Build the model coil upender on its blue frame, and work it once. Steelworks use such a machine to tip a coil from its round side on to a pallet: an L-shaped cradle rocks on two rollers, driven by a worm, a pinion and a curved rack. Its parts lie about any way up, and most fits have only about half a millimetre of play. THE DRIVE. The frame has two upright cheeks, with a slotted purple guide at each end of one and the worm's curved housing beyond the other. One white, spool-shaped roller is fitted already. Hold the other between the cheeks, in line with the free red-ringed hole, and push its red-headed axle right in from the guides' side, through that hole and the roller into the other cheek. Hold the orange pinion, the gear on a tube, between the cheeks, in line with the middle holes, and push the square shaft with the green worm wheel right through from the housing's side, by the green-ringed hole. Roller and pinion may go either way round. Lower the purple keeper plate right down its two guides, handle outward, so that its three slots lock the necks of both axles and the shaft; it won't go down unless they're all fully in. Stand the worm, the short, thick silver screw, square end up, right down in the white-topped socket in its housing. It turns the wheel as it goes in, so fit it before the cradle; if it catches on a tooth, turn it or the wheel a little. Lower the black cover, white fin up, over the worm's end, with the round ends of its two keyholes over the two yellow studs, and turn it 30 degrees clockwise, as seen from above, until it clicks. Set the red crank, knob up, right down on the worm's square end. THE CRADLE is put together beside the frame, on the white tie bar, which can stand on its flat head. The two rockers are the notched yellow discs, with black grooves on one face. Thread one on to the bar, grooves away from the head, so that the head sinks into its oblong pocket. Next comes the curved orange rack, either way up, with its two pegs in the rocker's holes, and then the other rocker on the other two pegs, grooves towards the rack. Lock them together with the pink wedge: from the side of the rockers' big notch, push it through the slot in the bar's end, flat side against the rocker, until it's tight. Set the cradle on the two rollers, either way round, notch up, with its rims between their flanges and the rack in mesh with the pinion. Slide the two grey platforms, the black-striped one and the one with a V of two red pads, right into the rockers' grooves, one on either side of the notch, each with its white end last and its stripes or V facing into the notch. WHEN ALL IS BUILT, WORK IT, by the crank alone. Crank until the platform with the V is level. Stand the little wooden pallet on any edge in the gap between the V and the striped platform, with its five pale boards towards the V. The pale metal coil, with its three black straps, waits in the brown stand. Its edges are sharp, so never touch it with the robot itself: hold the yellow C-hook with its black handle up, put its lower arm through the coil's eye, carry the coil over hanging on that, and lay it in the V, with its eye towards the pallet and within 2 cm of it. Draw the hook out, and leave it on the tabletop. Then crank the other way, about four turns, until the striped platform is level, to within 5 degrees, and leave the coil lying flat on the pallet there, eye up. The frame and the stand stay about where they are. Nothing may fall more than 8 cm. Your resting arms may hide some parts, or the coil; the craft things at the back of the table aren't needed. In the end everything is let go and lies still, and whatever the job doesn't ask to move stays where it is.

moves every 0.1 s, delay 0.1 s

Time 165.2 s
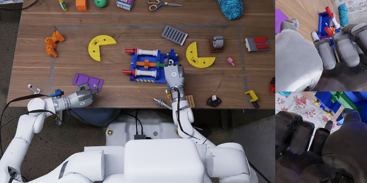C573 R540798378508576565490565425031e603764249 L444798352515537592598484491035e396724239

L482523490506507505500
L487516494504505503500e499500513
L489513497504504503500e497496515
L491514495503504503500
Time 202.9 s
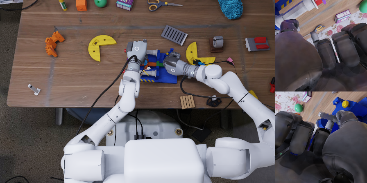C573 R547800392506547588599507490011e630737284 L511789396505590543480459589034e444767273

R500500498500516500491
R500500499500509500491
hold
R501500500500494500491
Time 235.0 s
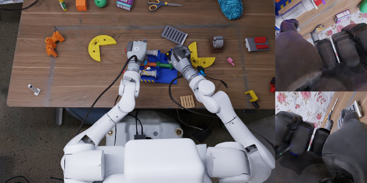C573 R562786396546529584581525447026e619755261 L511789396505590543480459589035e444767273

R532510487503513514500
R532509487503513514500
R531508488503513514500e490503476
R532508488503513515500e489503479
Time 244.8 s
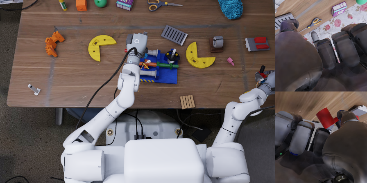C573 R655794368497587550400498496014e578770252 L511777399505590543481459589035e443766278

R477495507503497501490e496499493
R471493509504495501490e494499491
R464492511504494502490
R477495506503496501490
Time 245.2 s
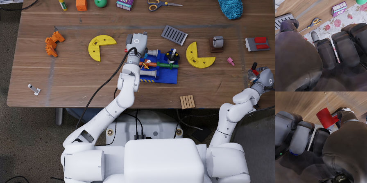C573 R643790371492583554401497489014e574770248 L511777399504590543481459589035e443766278

R476495507503496501490
R471495508504496501490
R463494511505494502490
R476497507503496502490e501498491
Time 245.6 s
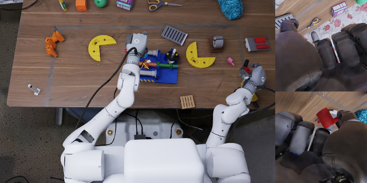C573 R632788374487580558402496483014e571770246 L511777399504590543481459589035e443766278

R477497506503497501490e503498491
R471494508504496500490
R476497507503496501490e502499493 Le500500501
R476497507503496501490
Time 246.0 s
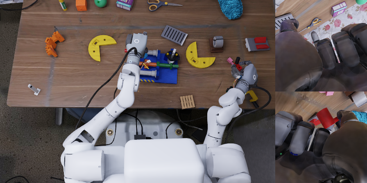C573 R623786376483578561402496479014e570769243 L511777399504590543481459589035e443766278

R486497504
R476497507503496501490
R484498505502497501490e504499496 Le500500500
R476498507503496502490
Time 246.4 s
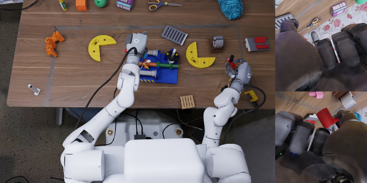C573 R614785379479575563404496474014e570768241 L511777399504590543481459589035e443766278

R472495508504496501490
R476497507503496501490
R476497507503496501490
R485497504502498501490e505500497 Le500500500
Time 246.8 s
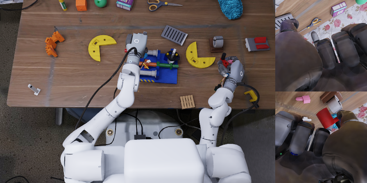C573 R605783381475572565405496468014e569768239 L511777399504590543481459589035e443766278

R476498506503496502490
R471495509504495500490
R476498507503496501490
R476499507503497502490
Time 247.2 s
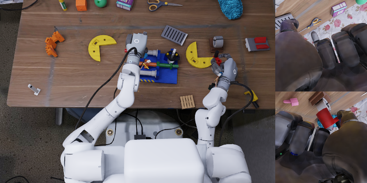C573 R596782383471569566407496463014e570768238 L511777399504590543481459589035e443766278

R485499504e503500499 Le500500500
R476498507503496501490
R472497509504495500490
R476499507503496501490
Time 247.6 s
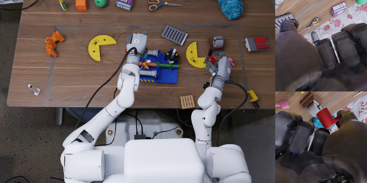C573 R588781386468566568409497460014e570768238 L511777399504590543481459589035e443766278

R476500506503496501490
R484499504502498501490e502500501 Le500500500
R477500506502497502490
R471498510504495501490
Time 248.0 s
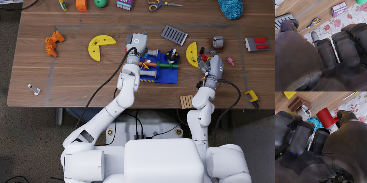C573 R580781387464563568410497456014e569768238 L511777399504590543481459589035e443766278

R475498508503496501490
R476500507503496501490
R471500510505496501490
R463501511505494502490
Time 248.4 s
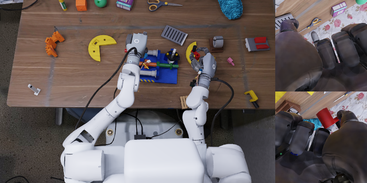C573 R571780390460560569413498451014e569768239 L511777399504590543481459589035e443766278

R475501507503496502490
R491500503e503501503 Le500500500
R485501506502498501490
R474503509503496501490
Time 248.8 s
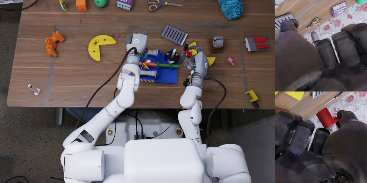C573 R561781392455556570416498446014e568768240 L511777399504590543481459589035e443766278

R469503510504495501490
R475502508504496501490
R480502506503497501490
R484503505502498501490
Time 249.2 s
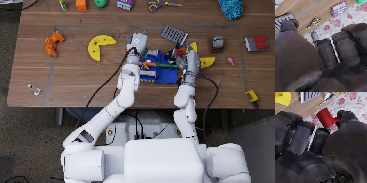C573 R551782395450552570419501442014e568769243 L511777399504590543481459589035e443766278

R487502505
R489501504501498501490
R491500504
R492500503502499501490
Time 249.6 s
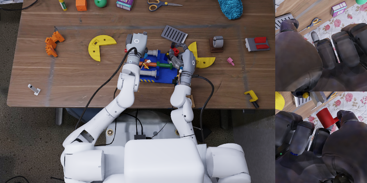C573 R546783396448551569420501440014e567769244 L511777399504590543481459589035e443766278

R492500503
R492501503501499501490
R493500503
R496499502
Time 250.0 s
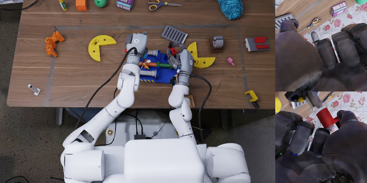C573 R543784397447550569421501439014e567769245 L511777399504590543481459589035e443766278

R498498501
R499498501
R499498501
R499498501
R499498501
R499498501
hold
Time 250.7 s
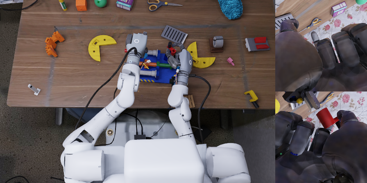C573 R543784397447549569421501439014e566769245 L511777399504590543481459589035e443766278

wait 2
R501500499500498500490
R502501498500497500490
R505502498
R504502499
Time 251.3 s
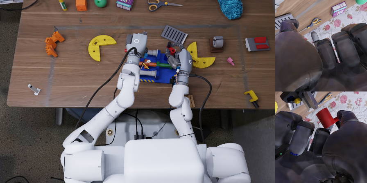C573 R542784397445548568423501437014e567769245 L511777399504590543481459589035e443766278

R502501499
R502501499
R502501499
R502501500
R502500500
hold
R502500500
R502501500
R502501500
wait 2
R502501500
R502502499
R501502499
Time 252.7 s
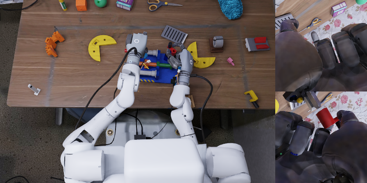C573 R543784397445549568423501437014e568769245 L511777399504590543481459589035e443766278

hold
hold
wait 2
R500502500
R500503500
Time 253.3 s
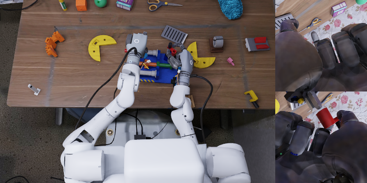C573 R543784397445549568423501436014e568769245 L511777399504590543481459589035e443766278

R500503500
R500503500
R500503500
R500504501499500501490
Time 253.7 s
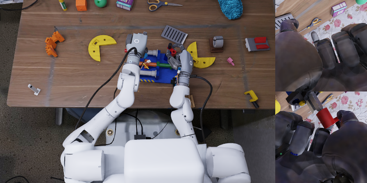C573 R543786396445549568423501437014e568769245 L511777399504590543481459589035e443766278

R500504501
R500505501
R500505500
R500505500
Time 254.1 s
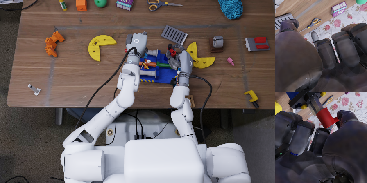C573 R543788396445549567423500436014e568769245 L511777399504590543481459589035e443766278

R500502501
hold
hold
hold
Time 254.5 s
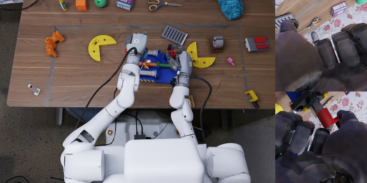C573 R543789397445549567423500436014e568769245 L511777399504590543481459589035e443766278

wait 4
R500504500
R500508499
R500506499
R500505500
R500506500
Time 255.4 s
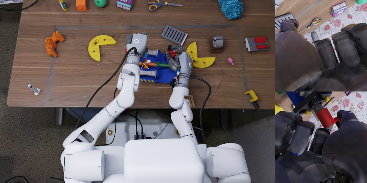C573 R543791397445549567423500437014e568769246 L511777399504590543481459589035e443766278

R500507500
R500506499
R500504500
R500504500
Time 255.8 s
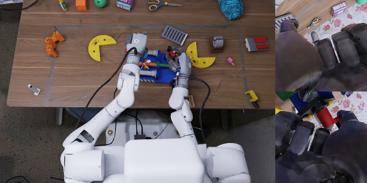C573 R543793396445549567423499437014e568769246 L511777399504590543481459589035e443766278

R500504500
R500503499
R500503499
R500503499
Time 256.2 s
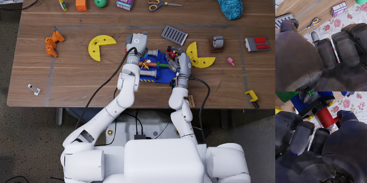C573 R543794397445549568423500437014e568770246 L511777399504590543481459589035e443766278

R500503499
R500503499
R500503499
R500503499
R500503499
R500503499
R500503499
R500502499
R500502499
R500502499
R500502499499500500514
R500502499499500500507
R500502500
hold
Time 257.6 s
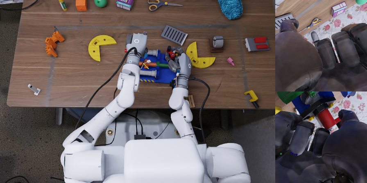C573 R543794396445549567423500437018e569770246 L511777399504590543481459589035e443766278

hold
hold
R500500500500500500514
R500500500500500500514
R501499500500500500506
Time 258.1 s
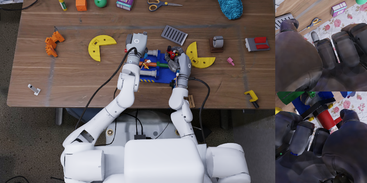C573 R543795396444549567423500436026e569770246 L511777399504590543481459589035e443766278

R502499500
R502498500
R502498500
R502498501
R502498501
R504492497
R507486494
R512473488
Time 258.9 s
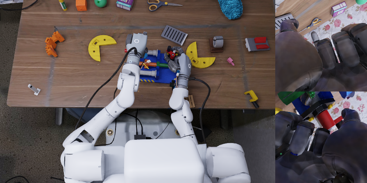C573 R543794395444550566423499436029e569769245 L511777399504590543481459589035e443766278

R515462484
R510470490
R505485497
R501493500
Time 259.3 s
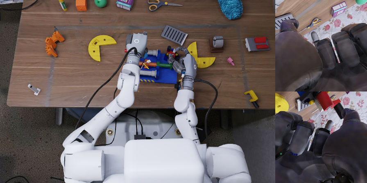C573 R547786391444550566423499436029e570768239 L511777399504590543481459589035e443766278

R501493501
R501493501
R501493501
R501493501
R500493502
R500494501
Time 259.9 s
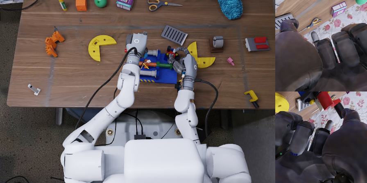C573 R548785391444550566423499436029e570768239 L511777399504590543481459589035e443766278

R500495501
R500496501
R500497501
R500497501
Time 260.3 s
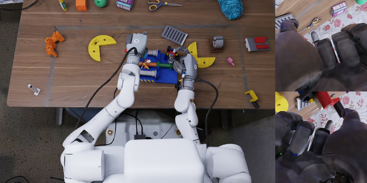C573 R548785391444550567423499436029e570768239 L511777399504590543481459589035e443766278

R500497501
R500497501
R500497501
R500498500
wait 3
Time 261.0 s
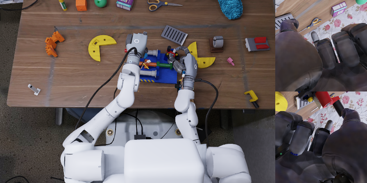C573 R548784391444549567423499436029e570768239 L511777399504590543481459589035e442766278

hold
L486503496499501502500
L472506492498502505500
L464507491498501506500
L465507490498501506500
L465508489498502506500
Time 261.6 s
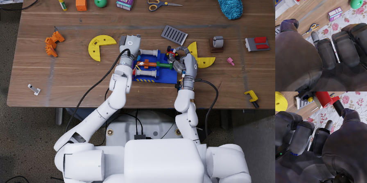C573 R548784391444549567423499436029e570768239 L501779396500592540486460591035e434763275

L465507489498502506500
L464506490498502506500
L464507490498502506500
L464507491499501506500
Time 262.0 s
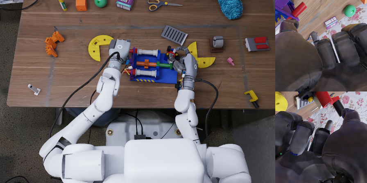C573 R548784391445549567423499436029e570768239 L487782391494593537492463592035e422758270

L464507490499501506500
L464507489498502507500
L465507490498502507500
L465506491498502506500
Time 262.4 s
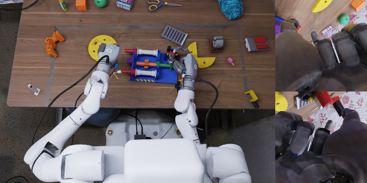C573 R548784391445549567423499436029e570768239 L474785386487593535498465594035e411751264

L464507490498502506500
L464507490499502507500
L465508489498502507500
L464508488498502506500
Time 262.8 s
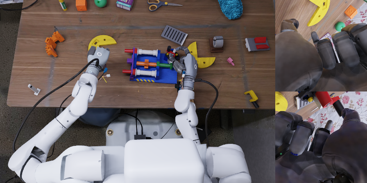C573 R548784391445549567423499436029e570768239 L462787383481592533503467594035e403742259

L464507490498502506500
L463509489497501507500
L463509489498501507500
L464509489498502507500
